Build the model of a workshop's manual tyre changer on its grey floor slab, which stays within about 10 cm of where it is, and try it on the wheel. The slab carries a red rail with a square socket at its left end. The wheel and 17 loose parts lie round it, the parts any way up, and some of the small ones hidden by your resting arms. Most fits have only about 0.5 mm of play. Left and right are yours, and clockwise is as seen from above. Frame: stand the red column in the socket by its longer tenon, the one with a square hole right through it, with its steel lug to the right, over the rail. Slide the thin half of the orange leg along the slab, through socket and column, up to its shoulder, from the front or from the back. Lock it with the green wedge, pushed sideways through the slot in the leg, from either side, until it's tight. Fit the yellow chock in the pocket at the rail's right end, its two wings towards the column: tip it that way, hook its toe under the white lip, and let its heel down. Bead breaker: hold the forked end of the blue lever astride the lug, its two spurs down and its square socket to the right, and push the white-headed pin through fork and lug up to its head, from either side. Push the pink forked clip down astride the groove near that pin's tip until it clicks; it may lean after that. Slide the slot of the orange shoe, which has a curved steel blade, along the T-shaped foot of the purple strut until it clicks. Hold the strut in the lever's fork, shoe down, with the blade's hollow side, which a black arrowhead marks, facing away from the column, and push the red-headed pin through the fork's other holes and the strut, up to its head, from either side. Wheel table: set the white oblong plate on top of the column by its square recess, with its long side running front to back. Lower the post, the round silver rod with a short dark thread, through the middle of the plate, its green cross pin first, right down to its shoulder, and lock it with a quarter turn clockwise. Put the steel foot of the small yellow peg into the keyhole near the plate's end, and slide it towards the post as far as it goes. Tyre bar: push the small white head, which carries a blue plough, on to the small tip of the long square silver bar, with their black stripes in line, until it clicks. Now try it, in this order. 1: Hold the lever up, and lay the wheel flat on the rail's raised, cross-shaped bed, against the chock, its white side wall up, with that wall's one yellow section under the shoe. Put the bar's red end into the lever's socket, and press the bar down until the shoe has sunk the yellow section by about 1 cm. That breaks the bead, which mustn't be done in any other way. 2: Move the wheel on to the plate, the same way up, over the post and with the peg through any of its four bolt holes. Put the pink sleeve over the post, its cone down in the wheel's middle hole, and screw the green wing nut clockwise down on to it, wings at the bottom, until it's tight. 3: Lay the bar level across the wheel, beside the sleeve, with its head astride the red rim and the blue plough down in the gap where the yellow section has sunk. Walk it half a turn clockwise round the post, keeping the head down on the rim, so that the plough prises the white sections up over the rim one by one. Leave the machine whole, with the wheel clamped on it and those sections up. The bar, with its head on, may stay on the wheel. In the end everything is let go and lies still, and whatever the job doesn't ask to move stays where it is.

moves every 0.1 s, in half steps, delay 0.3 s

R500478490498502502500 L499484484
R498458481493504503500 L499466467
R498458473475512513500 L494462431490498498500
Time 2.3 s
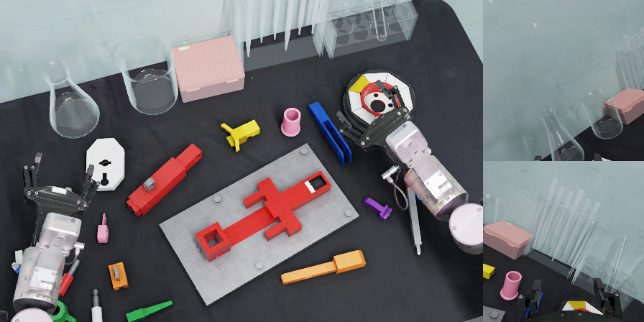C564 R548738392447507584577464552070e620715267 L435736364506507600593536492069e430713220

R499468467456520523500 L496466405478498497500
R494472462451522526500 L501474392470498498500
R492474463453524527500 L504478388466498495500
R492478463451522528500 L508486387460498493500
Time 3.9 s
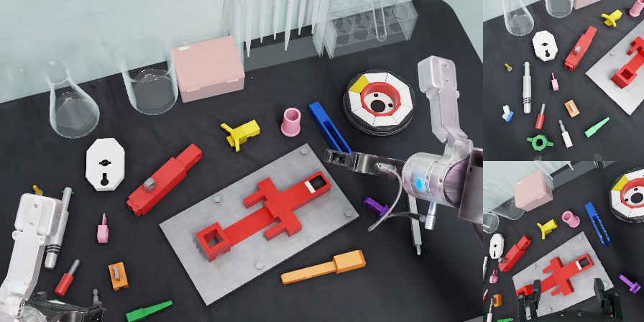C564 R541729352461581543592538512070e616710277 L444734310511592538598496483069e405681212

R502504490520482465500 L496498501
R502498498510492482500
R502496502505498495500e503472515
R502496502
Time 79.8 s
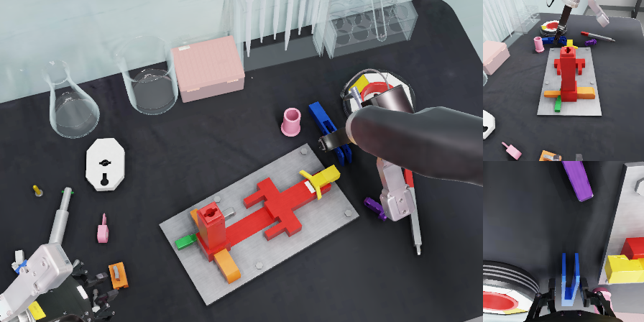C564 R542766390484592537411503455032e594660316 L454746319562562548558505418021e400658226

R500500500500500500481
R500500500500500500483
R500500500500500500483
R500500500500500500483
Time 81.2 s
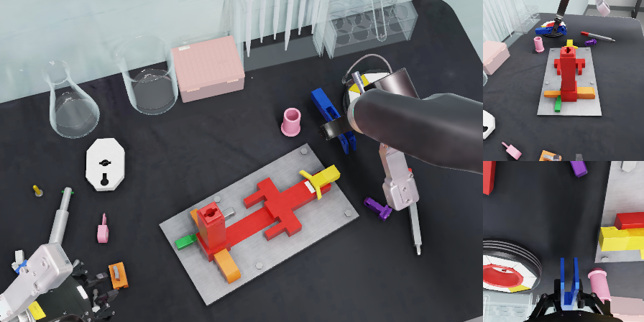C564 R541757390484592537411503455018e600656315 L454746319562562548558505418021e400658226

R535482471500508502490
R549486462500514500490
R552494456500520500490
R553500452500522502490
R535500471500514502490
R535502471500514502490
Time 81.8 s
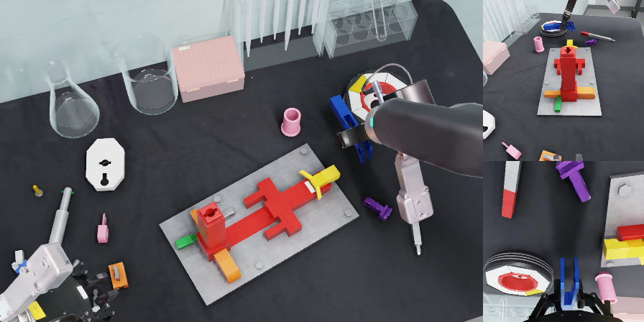C564 R549755384487592538407503463018e607654313 L454746319562562548558505418021e400658226

R547500463502518502490
R557504453500522500490
R535502469500514500490
R533504468500512502490
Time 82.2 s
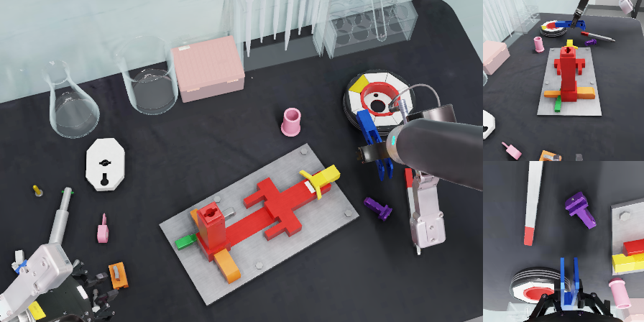C564 R560755376492591540403502477018e617653308 L454746319562562548558505418021e400658226

R547504461500520502490
R559508453500524500490
R535502471500514500490e534512475
R533504468500514502490e535512473
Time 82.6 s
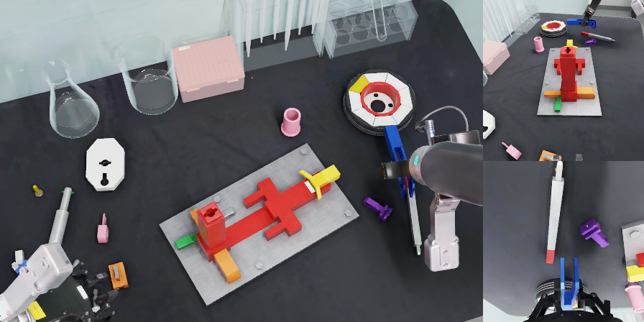C564 R569756368497592540401501490018e625653303 L454746319562562548558505418021e400658226

R545508461500518502490
R558514449498522500490
R538508467500516500490
R534510466500514502490
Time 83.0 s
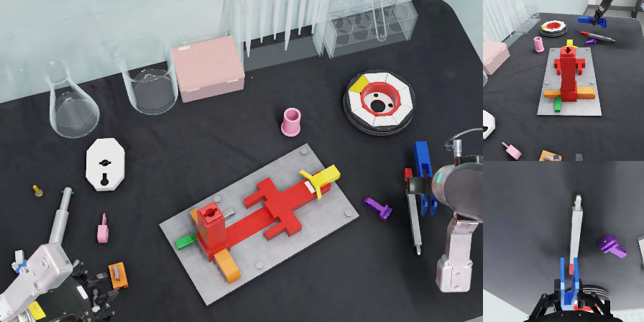C564 R578757361502591541400501502018e633654297 L454746319562562548558505418021e400658226

R540512466500518502490
R543516464498518500490
R533512470500514500490
R525510477500510500490
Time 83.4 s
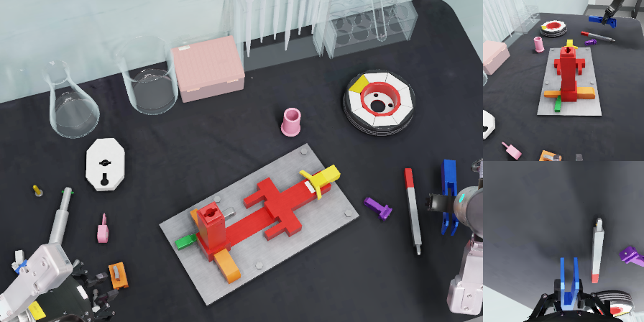C564 R587759354506591540401500515018e638655292 L454746319562562548558505418021e400658226

R520512482500506500490
R513514488
R510514490500504500490
R510512492
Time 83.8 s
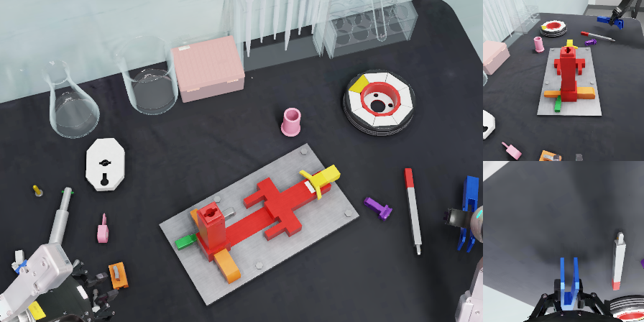C564 R592761349509591540403500523018e641656288 L454746319562562548558505418021e400658226

R510512490
R510512492500502500490
R510512492498504500490
R505508495e506512493
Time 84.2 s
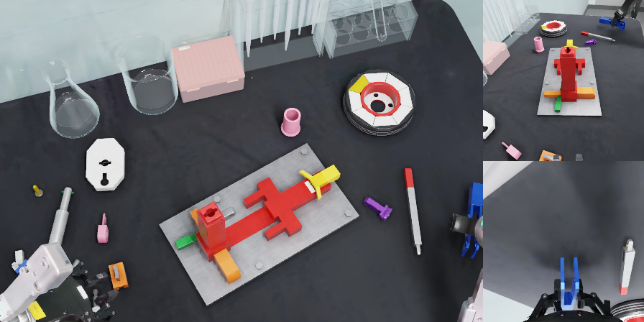C564 R594763348510591539403500524018e642657287 L454746319562562548558505418021e400658226

R502504498e506510493
hold
hold
hold
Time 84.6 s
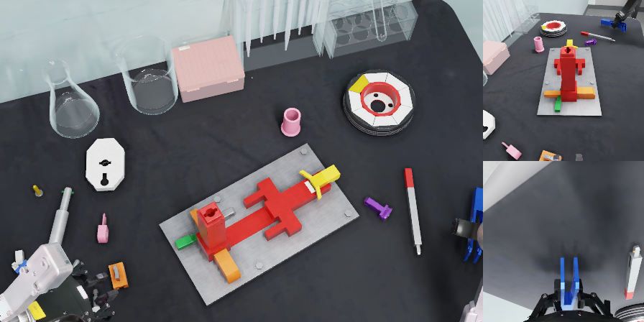C564 R595764347511592539403500526018e643658286 L454746319562562548558505418021e400658226

hold
R502506500
R502512498
R500516498
R498512498
R498506500
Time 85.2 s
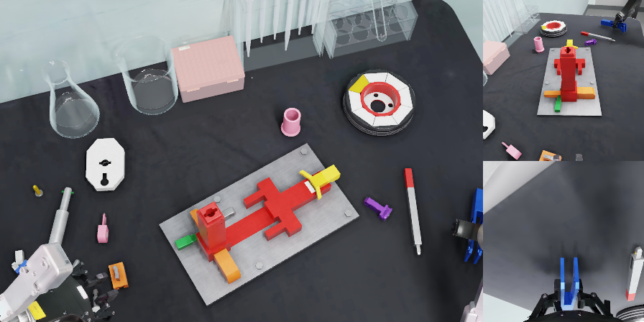C564 R595765347511592539404500526018e643659286 L454746319562562548558505418021e400658226

R500504500
R500506500
R500506500
R498506500
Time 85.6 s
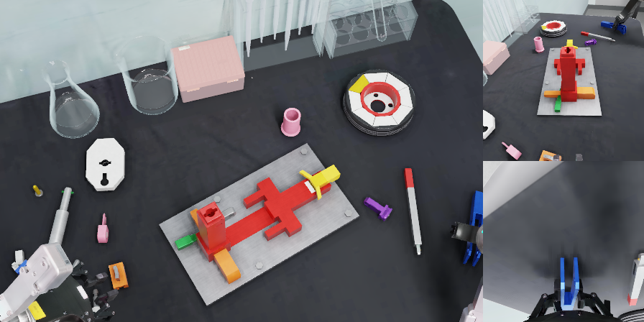C564 R595767347511592538403501526018e642659287 L454746319562562548558505418021e400658226

R498506502
R498504500
hold
R500500500
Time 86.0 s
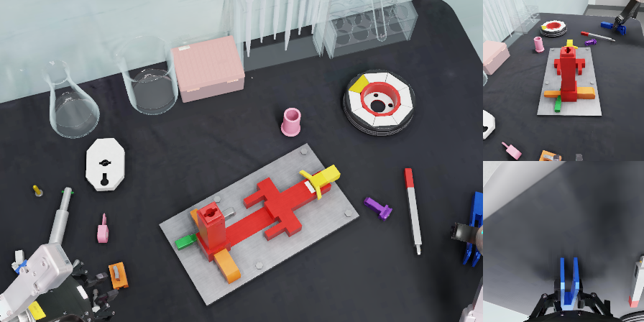C564 R595768347511592539404501526018e642659287 L454746319562562548558505418021e400658226

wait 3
R500500500500500500514
R500500500500500500512
R500500500500500500510
hold
hold
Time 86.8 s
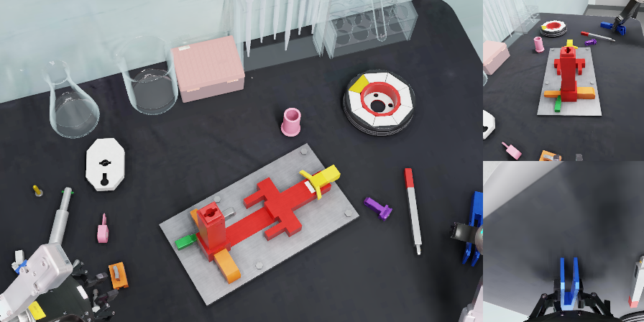C564 R595768347511592539404501526023e642659287 L454746319562562548558505418021e400658226

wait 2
R499492496
R497484493
R496476491
R494470490
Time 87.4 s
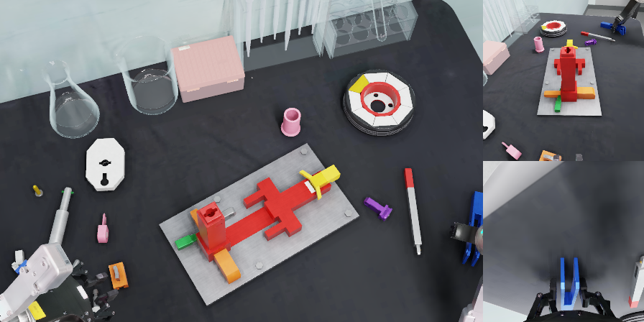C564 R595767346511592539404501526029e642659287 L454746319562562548558505418021e400658226

R494468489
R494470489
R497482493
R498492500
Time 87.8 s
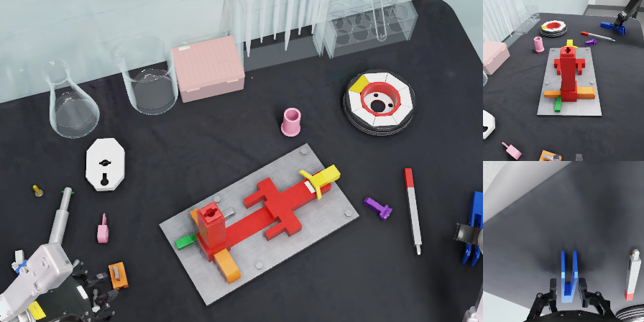C564 R595762344511592538403501526029e644658284 L454746319562562548558505418021e400658226

hold
hold
hold
hold
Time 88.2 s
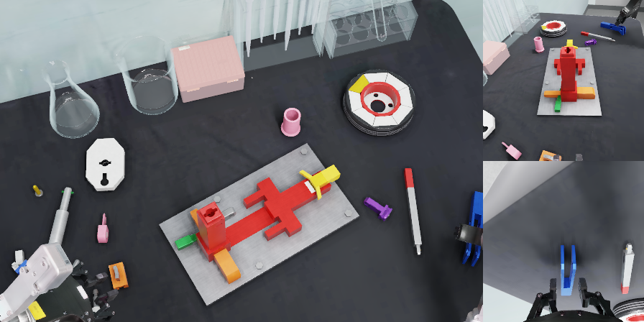C564 R595760344511592539404501526029e645657282 L454746319562562548558505418021e400658226

R498480500493500503500
R500462500487500503500
R504460521472500508500
R507470534454502515500
R511484552452502514500
R511500552452502512500
R509526535468502507500
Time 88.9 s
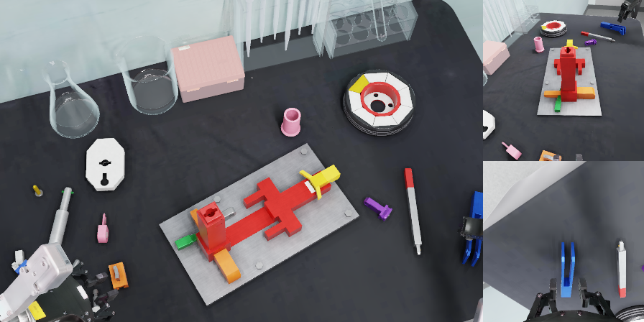C564 R595754343504599514403500525029e643656285 L454746319562562548558505418021e400658226

R507548522485502503500
R506538501492500500500
R505516497
hold
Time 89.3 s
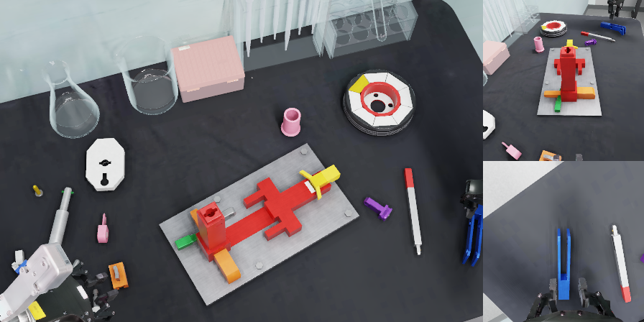C564 R595758351496599490403499526029e634655296 L454746319562562548558505418021e400658226

hold
R501524496498500498500
R501546494499500496500
R502542492
R502526492
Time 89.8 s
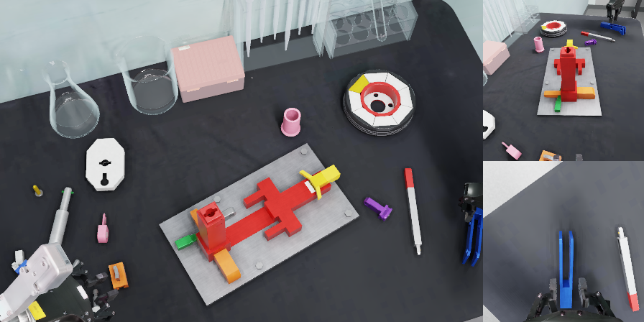C564 R596761350497599489403500526029e632657298 L454746319562562548558505418021e400658226

R503518497
R502520498
R502514498500500500471
R500506498500500500471
